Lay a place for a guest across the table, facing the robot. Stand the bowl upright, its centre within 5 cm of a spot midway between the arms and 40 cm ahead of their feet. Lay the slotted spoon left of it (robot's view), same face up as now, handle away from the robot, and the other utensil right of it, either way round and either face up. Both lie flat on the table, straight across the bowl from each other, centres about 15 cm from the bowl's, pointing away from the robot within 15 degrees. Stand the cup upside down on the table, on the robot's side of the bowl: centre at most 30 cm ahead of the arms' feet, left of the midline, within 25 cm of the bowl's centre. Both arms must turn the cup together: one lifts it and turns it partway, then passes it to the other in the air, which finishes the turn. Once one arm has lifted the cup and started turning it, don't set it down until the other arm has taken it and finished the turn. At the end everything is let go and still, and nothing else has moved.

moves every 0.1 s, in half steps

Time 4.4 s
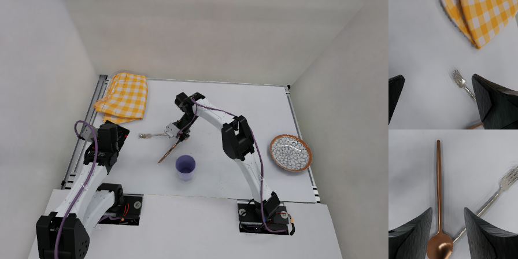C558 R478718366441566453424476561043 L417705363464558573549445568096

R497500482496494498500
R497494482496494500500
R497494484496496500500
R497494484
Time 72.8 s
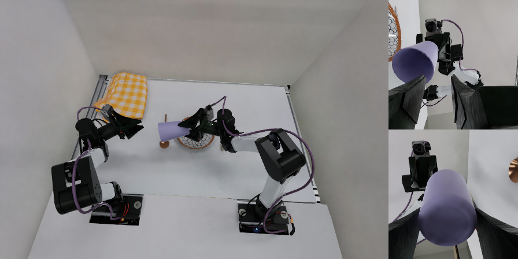C558 R488690368407514533513599495069 L449677365581500559500400500037

R504490470522496457490 L484500493498510498540
R502504468519496451490 L494494496498508498531
R506512466517496447490 L494494498
R510514465517498443490 L492496502
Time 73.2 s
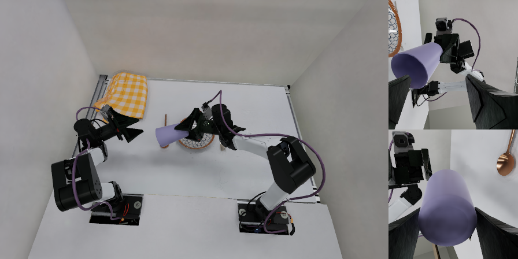C558 R487688364411530533533594502069 L448678363583500556501400499078

R512512465517498441490 L492496504
R514512465519498441490 L492494506
R516512467519498441490 L494494506
R520514467517498441490 L496496504
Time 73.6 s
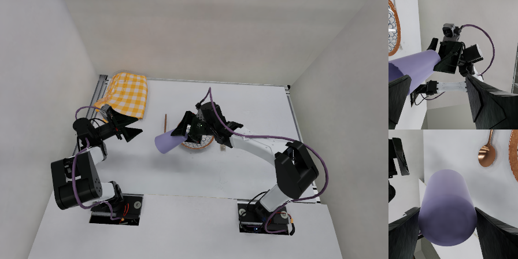C558 R485690359421552534557582509069 L447677364584500555500400501078

R522510469517500441490
R522506471517500441490
R522508473517500441490
R523516475517500439490
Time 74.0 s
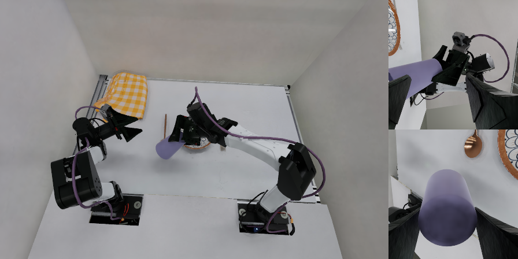C558 R484689352438569537578561516069 L447677364584500555499400502078

R525526477514502437490
R529532476514502435490
R531526478514502435490
R531520480514502435490
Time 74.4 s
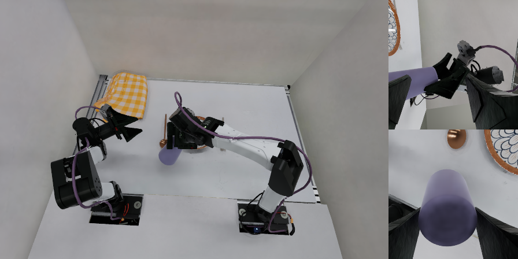C558 R483691347458581541591536521069 L447677364584500555499400502078

R531516480514504437490
R535522482515504439490
R539526482513504443490
R540522492509506455490
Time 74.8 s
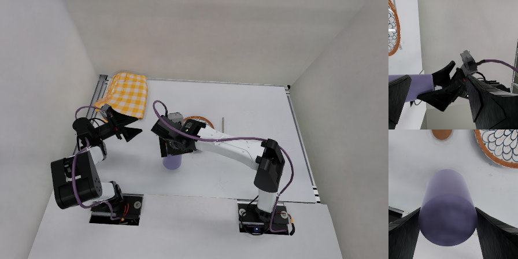C558 R482693343477587544596513524069 L447677364584500555499400502078

R538518502508508469490
R535514508507508482490
R529514510505508488490
R521518509506506492490
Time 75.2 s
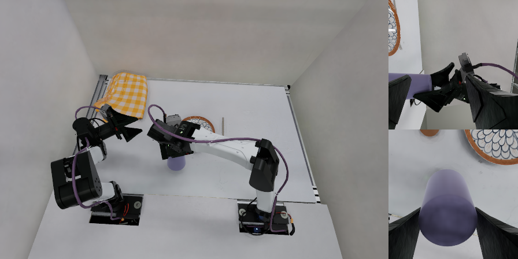C558 R485696342486587547597502524069 L447677364584500555499400502078

R518524505504506492490
R518528505504504492490
R518528503502504492490
R516524505502504492490
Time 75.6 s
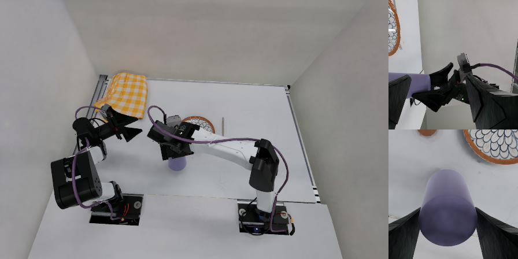C558 R485697342488587547597501524069 L447677364584500555499400502078

R516518505502504494490
R514518505502504494490
R514516505504504494490
R514516505504504494490
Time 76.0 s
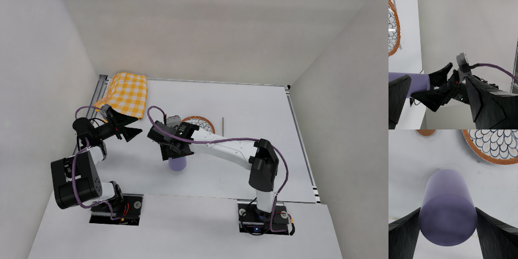C558 R486698342489587547597500523069 L447677364584500555499400502079

R514514505502504496490
R510508503
R504502504
R502496504
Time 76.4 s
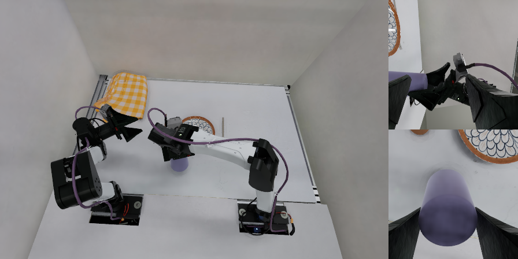C558 R487700342491587548597498522069 L447677364584500555499400502079

R502496504
R502496502
R502496502
R502496502
R502496500
R502496500
R502496498
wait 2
R500496500
R500496500
R500496500
R500496500
R500496500
hold
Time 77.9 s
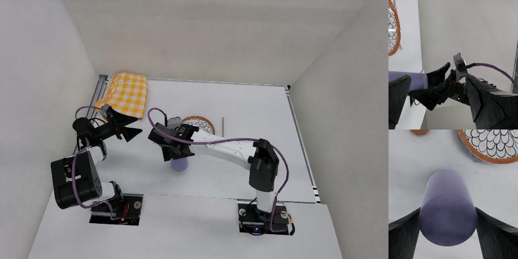C558 R487699342491587548597498522069 L447677364584500555499400502079

hold
R500516498
R500530498
R500536498
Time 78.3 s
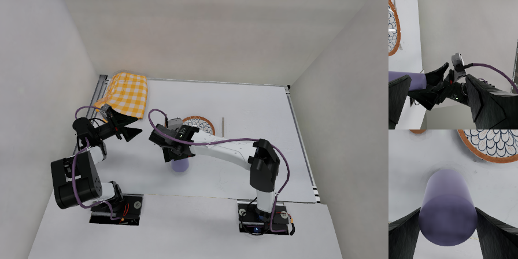C558 R488702342491587548597497522069 L447677364584500555499400502079

R494534502
R490526505
R488522505
R490518503
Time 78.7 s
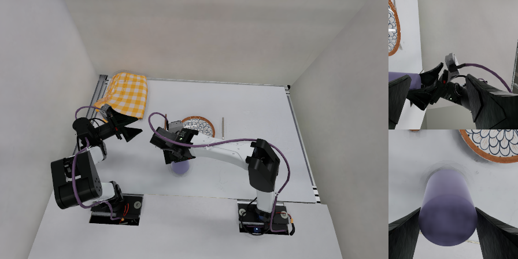C558 R488705342491587548597498522069 L447677364584500555499400502079

R492518502
R494520502
R496524502
R496520502
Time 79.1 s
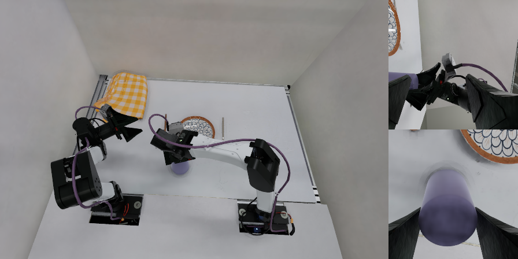C558 R488708342491587548597498522069 L447677364584500555499400502079

R494514502
R494508502
R494508502
R496508500
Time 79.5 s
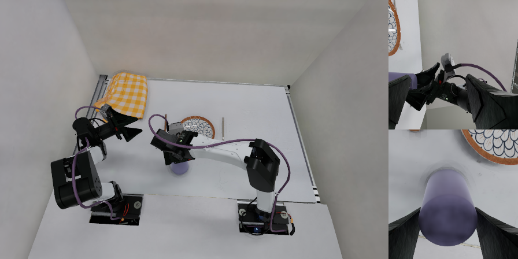C558 R487708342490587548598499522069 L447677364584500555499400502079

R498508500500500498525
R498508500500500498525
R500508498500500498523
R500508500
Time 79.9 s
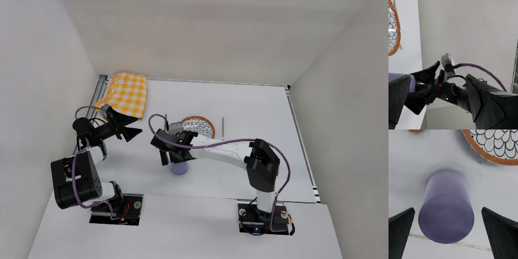C558 R487708342490587549598499522093 L447677364584500555499400502079

R502508500
R502508500
R502508500
R502508500
R502506500
R502504500
